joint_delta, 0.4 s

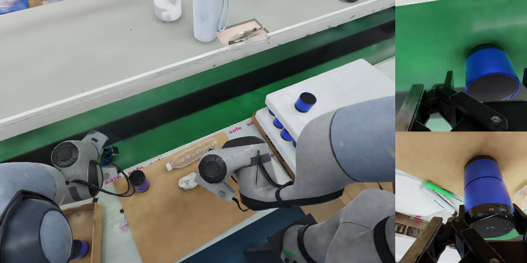R joints 23 -6 4 -158 -56 143 130, 373 -205 91, 28 -41 -87, 82 57 0, 60. L joints -3 32 0 -127 8 184 -6, 638 247 18, 40 -4 -91, 10 100 0, 88. Camera 138 40 852, 45 -22 -87, -43 -90 0

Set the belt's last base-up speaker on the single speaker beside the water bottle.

R495498500497492505502460 L500501500502500500500501
